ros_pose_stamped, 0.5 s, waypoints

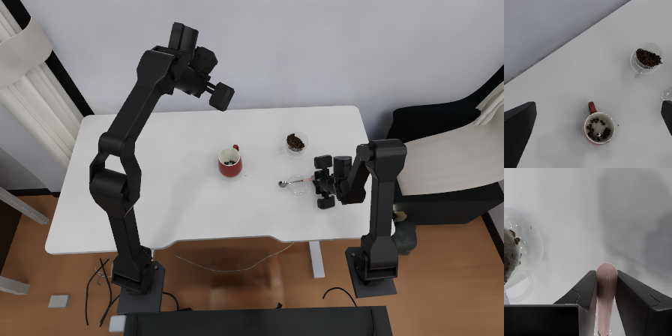R 373 -235 37, 62 31 -72, -73 -10 -68, 9. L 450 103 417, 49 -38 -78, -61 -80 0, 86. Camera -170 22 1032, 51 -3 -86, -4 -100 1
right_pose: {position: {x: 0.3727, y: -0.2353, z: 0.0372}, orientation: {x: -0.723, y: 0.579, z: -0.158, w: 0.341}}
right_gripper: {position: 0.0093}
left_pose: {position: {x: 0.4496, y: 0.1026, z: 0.4168}, orientation: {x: 0.895, y: -0.302, z: 0.312, w: 0.106}}
left_gripper: {position: 0.0857}

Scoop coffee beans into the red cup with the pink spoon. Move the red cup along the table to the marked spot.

right_pose: {position: {x: 0.3737, y: -0.2350, z: 0.0344}, orientation: {x: -0.723, y: 0.579, z: -0.158, w: 0.341}}
right_gripper: {position: 0.0261}
left_pose: {position: {x: 0.4496, y: 0.1027, z: 0.4166}, orientation: {x: 0.895, y: -0.302, z: 0.312, w: 0.106}}
